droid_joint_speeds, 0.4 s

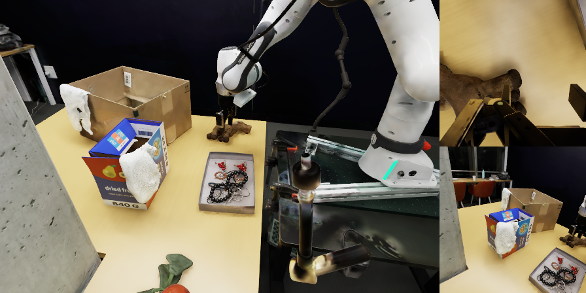R joints -18 38 -3 -111 4 151 -3, 578 -211 112, 1 1 -100, 34 94 1, 68. Camera 404 752 683, 17 -80 -57, -98 -21 0

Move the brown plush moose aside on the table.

[-0.17, 0.14, 0.02, 0.27, -0.03, -0.12, -0.27, 0.24]
